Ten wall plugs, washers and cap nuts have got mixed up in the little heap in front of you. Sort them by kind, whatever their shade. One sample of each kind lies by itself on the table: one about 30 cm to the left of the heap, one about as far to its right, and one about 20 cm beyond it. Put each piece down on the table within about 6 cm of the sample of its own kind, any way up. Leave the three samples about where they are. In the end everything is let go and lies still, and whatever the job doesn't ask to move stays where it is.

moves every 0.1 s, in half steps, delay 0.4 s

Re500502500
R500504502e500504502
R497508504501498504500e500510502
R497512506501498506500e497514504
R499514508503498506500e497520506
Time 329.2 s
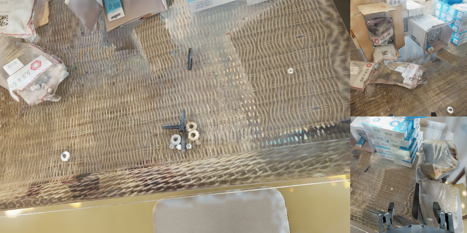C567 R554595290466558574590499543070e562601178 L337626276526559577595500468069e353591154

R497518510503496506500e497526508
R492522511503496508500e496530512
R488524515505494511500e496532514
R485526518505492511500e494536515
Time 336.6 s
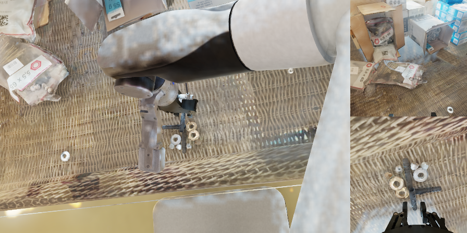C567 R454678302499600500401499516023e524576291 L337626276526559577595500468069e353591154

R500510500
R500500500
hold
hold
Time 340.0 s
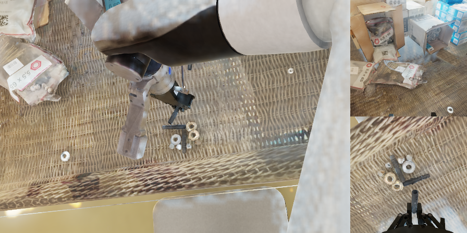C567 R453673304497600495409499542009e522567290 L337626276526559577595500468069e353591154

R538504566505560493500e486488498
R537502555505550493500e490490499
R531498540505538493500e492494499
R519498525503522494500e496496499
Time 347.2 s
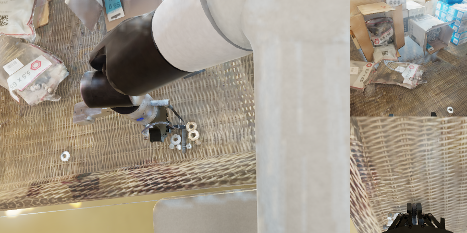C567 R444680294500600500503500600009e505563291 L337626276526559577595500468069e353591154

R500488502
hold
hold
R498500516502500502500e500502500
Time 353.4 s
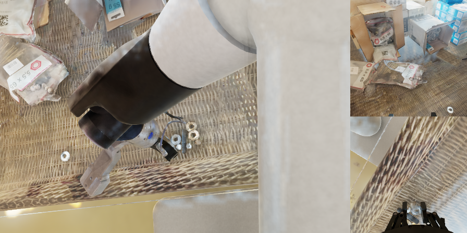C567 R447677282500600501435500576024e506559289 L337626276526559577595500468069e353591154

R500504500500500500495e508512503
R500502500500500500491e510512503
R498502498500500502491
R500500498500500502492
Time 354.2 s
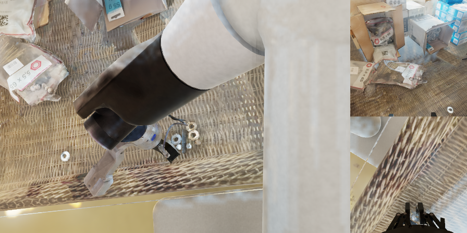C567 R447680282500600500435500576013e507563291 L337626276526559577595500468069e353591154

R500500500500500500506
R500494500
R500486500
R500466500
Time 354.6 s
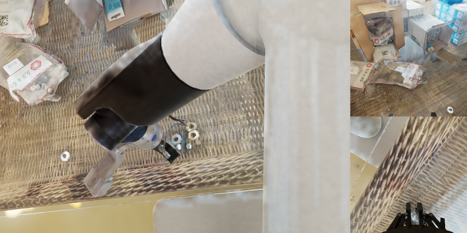C567 R447680282500600500435500576011e507563291 L337626276526559577595500468069e353591154

R500450502
R497466504
R499488504
hold
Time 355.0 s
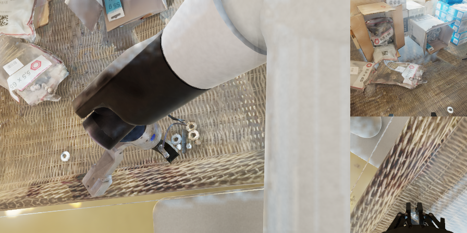C567 R447678282500600500435500576011e508562290 L337626276526559577595500468069e353591154

hold
hold
hold
R503500508e506500499
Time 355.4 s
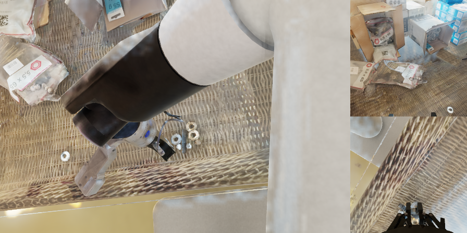C567 R447672282500600500435500576011e510559289 L337626276526559577595500468069e353591154

R508500531501498506500e524498499
R522498563503496510500e549496494
R545496589505496511500e570496489
R569494604505494511500e587498483
R597496604505492509500e598502475
R626500598506490503500e603504467
R649506578503488496500e600508461
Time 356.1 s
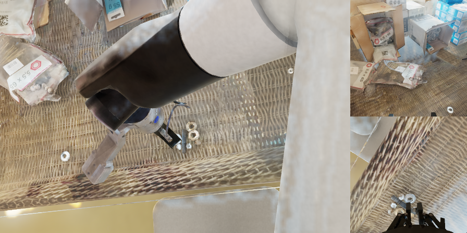C567 R449672290495600501432496573011e516558288 L337626276526559577595500468069e353591154

R659510560499486492500e593512456
R660512538497488490500e583514455
R645514519497492490500e568514457
R614512505497494490500e551512464
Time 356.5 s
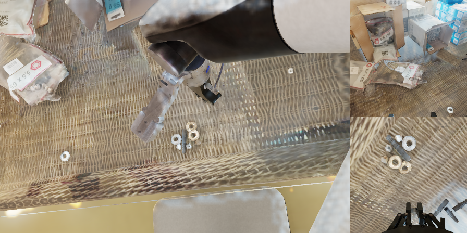C567 R470672310490599503425491565011e535559283 L337626276526559577595500468069e353591154

R570508501497496494500e529508478
R528502502e511504491
R508500503
hold
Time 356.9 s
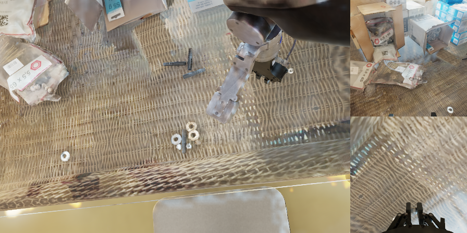C567 R501675316498600501418498557011e550561275 L337626276526559577595500468069e353591154

hold
hold
hold
hold
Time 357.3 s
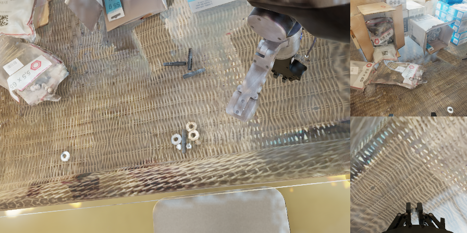C567 R507675316500600500417500556011e553562272 L337626276526559577595500468069e353591154

R500510500
R500518500
R498520498e512532500
R498520498e519540496
R497516496
R499508496500500500514
R500502500500500500507
Re504508499
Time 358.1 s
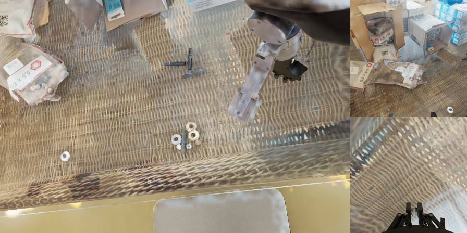C567 R507678317500600500417500556011e554565273 L337626276526559577595500468069e353591154

hold
hold
hold
hold
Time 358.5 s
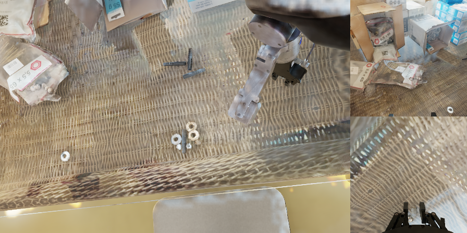C567 R507679316500600500417500556020e555568273 L337626276526559577595500468069e353591154

R500488500
R500474500
R498464502500500500516e520510483
R498462502502500500516e523514481
R496480499500500502511
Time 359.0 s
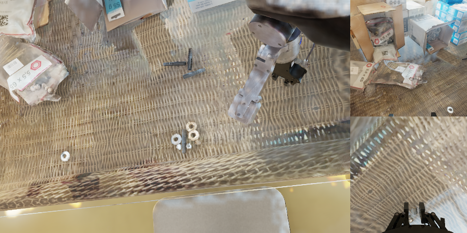C567 R507679316500600500417500556019e556569272 L337626276526559577595500468069e353591154

R500494500
hold
hold
hold
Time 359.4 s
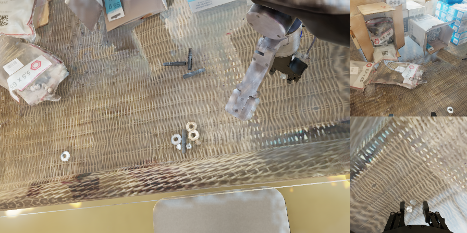C567 R507673316500600500417500556033e559569270 L337626276526559577595500468069e353591154

R489498505504494501500e498498502
R462496515508474501500e484496516
R420492522514446504500e463490533
R381490516516422504500e443486547
R351490494516404502500e426484555
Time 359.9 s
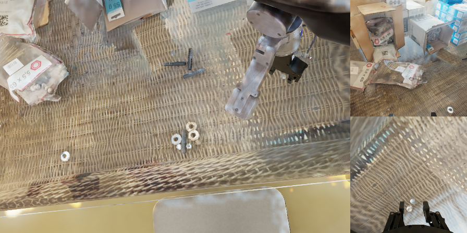C567 R507673317500600500417500556034e558569270 L337626276526559577595500468069e353591154

R335494464512392502500e412486557
R338500428504386499500e402488553
R356504402499386494500e397492547
R384508388495392489500e396494539
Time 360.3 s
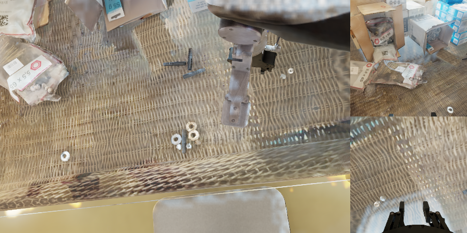C567 R489671321496599510401494514034e550567277 L337626276526559577595500468069e353591154

R416512388494404485500e401498529
R447512402494420483500e415500519
R468508425496440487500e436500512
R484504453497464492500e461500505
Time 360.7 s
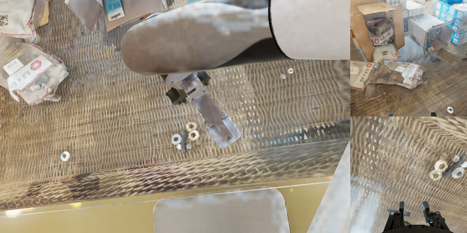C567 R458670306491599507422497437034e531565286 L337626276526559577595500468069e353591154

R494502481499486496500e484502502
R497502494
hold
hold
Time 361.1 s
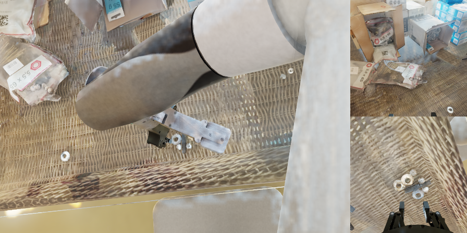C567 R448672289499600501464500407034e516565290 L337626276526559577595500468069e353591154

hold
R498512500
R498522502
R500524500
R502524498
R503524496e486498500
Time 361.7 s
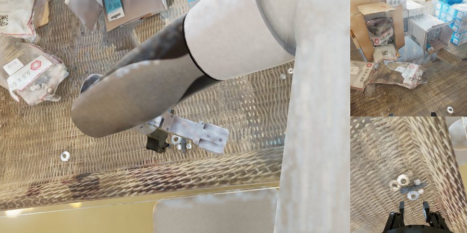C567 R448673288500600500467500405034e514565291 L337626276526559577595500468069e353591154

R501520496e484494500
R502512502
R502510502
R502508500498500500495
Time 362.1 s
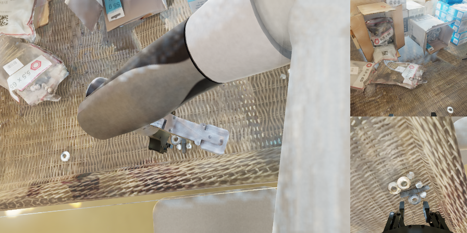C567 R447677288500600500467500406034e513568291 L337626276526559577595500468069e353591154

R502504498498500500495
R500502498500502500491
R501502496500502500491
R502502498500500500491
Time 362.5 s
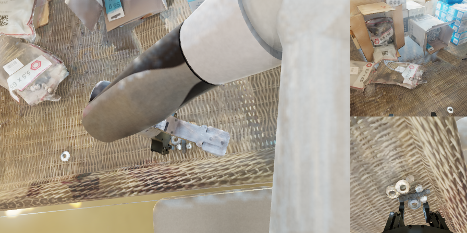C567 R447680288500600500467500405033e511568292 L337626276526559577595500468069e353591154

R502502498500498500491
R502502498498500500491
R502502498498500500495
R502500498500500500495
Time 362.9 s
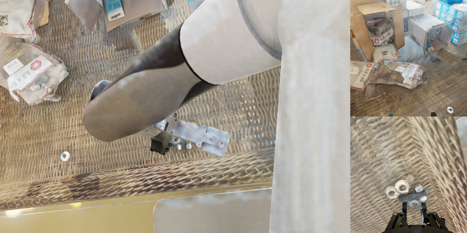C567 R447680288500600500467500406023e511568292 L337626276526559577595500468069e353591154

R502492498500500500495
R500484500500500500506
R499464504
R498448502e502450486
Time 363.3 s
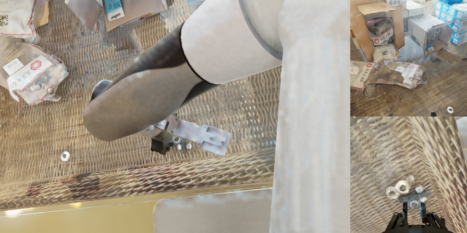C567 R447680288500600500467500406022e511568292 L337626276526559577595500468069e353591154

R497464506e497462490
R499486508
hold
hold
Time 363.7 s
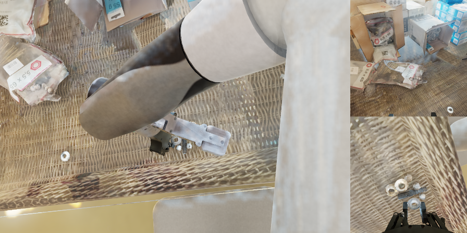C567 R448675287500600498467499406022e512565291 L337626276526559577595500468069e353591154

hold
R492500499500502502500e496500501
R470502496499508508500e492506503
R442504494498514516500e487516506
R418504491497520522500e483524508
R400502491496530528500e479530509
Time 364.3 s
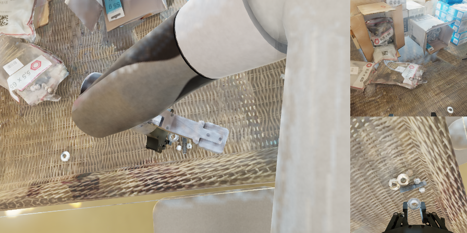C567 R447672287500600499467499406022e512561290 L337626276526559577595500468069e353591154

R386498491494536531500e475536509
R382494492492542531500e471542508
R384492495488550529500e469546508
R389490497486556526500e467550506
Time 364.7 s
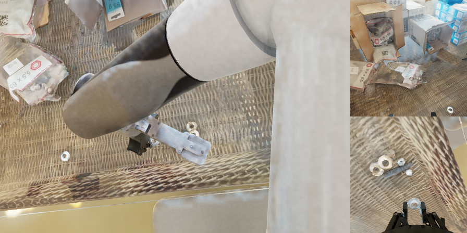C567 R434673286486599499455493411022e509564291 L337626276526559577595500468069e353591154

R401492501483558522500e467552504
R415494499480560517500e467552502
R434498499478562511500e468550500
R450504493475560507500e470548496
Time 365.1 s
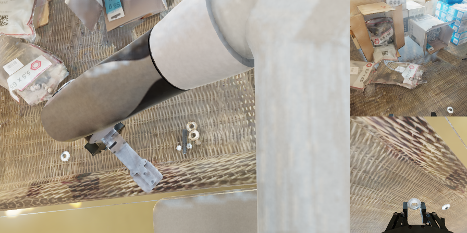C567 R410671286465594502431475432022e503572292 L337626276526559577595500468069e353591154

R463510489473556502500e473546494
R476512483474550499500e474542495
R485512478476542497500e477536493
R491512479478534495500e481530493
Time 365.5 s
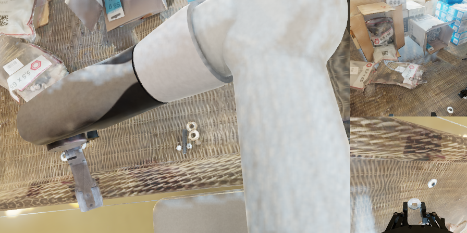C567 R394670287456590507412460474022e497582293 L337626276526559577595500468069e353591154

R494508481483526494500e485522494
R496504487490514497500e490514497
R497502494496504499500e498506500
hold
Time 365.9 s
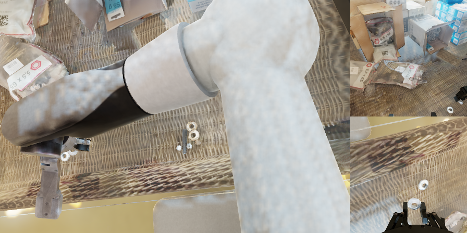C567 R390672284460592506409460513022e492590292 L337626276526559577595500468069e353591154

hold
hold
hold
R500508500
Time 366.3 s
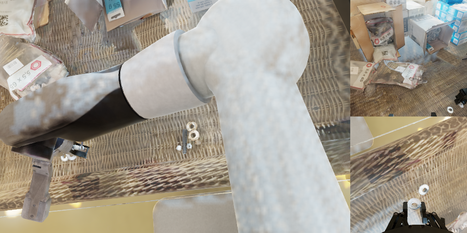C567 R390673282463593504410463523022e490592291 L337626276526559577595500468069e353591154

R500516500
R500520500
R500520500
R502516500e504526497
R502508500500500500514e506522497
R500502498498502500507
hold
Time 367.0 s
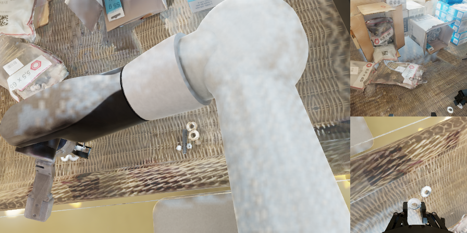C567 R390676282463593504410463524022e490594291 L337626276526559577595500468069e353591154

hold
hold
hold
hold
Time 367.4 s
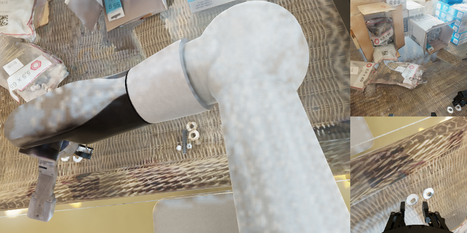C567 R390677282463593504410463524031e490597290 L337626276526559577595500468069e353591154

R500488500
R500474500
R500464500500500502495
R500462502500500502495
R500478502500500500495
R500492502
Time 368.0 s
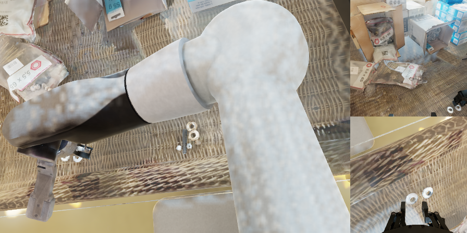C567 R390676282463593504410463524030e490596290 L337626276526559577595500468069e353591154

hold
hold
hold
R500500498e500498500
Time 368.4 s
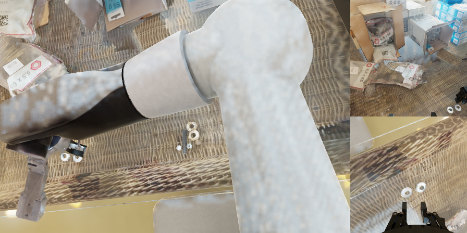C567 R390670282462593504410463524024e491594291 L337626276526559577595500468069e353591154

R501500494498502500500e502496500
R503500490496504501500e504492503
R504498488492506503500e508486503
R508498489490508503500e510482503
R512498489490510503500e511480506
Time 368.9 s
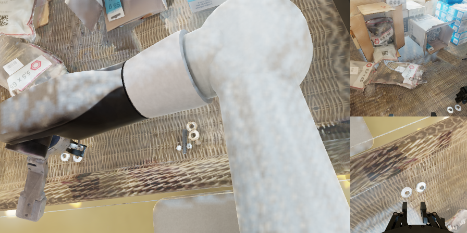C567 R390670282463593504410463525024e491593291 L337626276526559577595500468069e353591154

R516500486488514502500e512476504
R518500488486518500500e514472504
R521498493486520500500e514470504
R523498495486522500500e516468504
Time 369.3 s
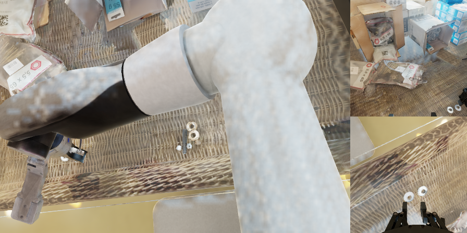C567 R391670279461592499413463532024e492590292 L337626276526559577595500468069e353591154

R530500500486526498500e516466502
R534502505488528496500e518464502
R539504509489530494500e518464500
R545504512489532490500e518462500
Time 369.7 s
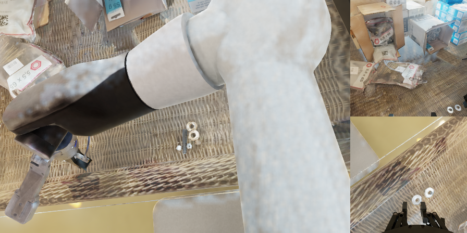C567 R394670275460591493419468548024e495585292 L337626276526559577595500468069e353591154

R552506519491536489500e518460498
R556506520493536489500e521460497
R564508523494536487500e521460497
R568508523496536485500e521462495
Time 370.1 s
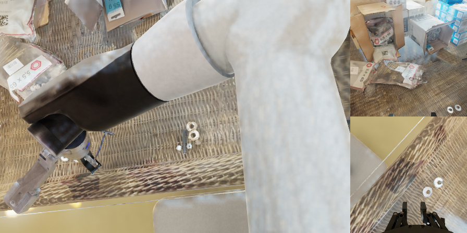C567 R401670275461592492430476568024e499578293 L337626276526559577595500468069e353591154

R571506524498534484500e519464494
R574506518496534481500e519464492
R576504518498534482500e517466492
R577502516498530482500e517468492
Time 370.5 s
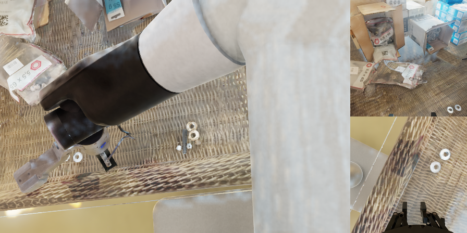C567 R413672278468595495450487586024e502570292 L337626276526559577595500468069e353591154

R575502512498528482500e517470490
R571500512500526482500e515474492
R566498507500522482500e513476492
R558498504500520486500e511478491
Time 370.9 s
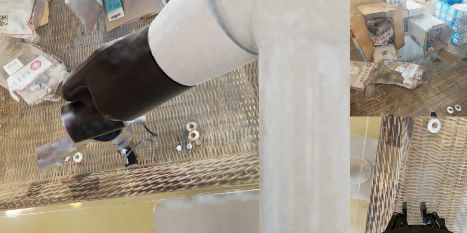C567 R428673281480598499472495596024e506563291 L337626276526559577595500468069e353591154

R550498503500516488500e511482493
R542496502499512490500e509486495
R530498502501508492500e507490495
R518498502501506494500e502494498
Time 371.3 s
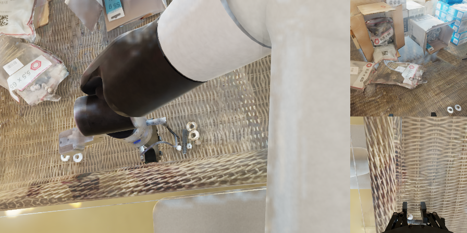C567 R442673282493600500490499599024e509558289 L337626276526559577595500468069e353591154

R508500501e502498498
hold
hold
hold
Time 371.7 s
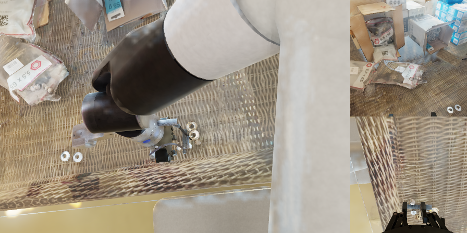C567 R450672282499600500498500600024e510556288 L337626276526559577595500468069e353591154

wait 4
R502512500
R502522498
R503524494
R501522496
R500520498
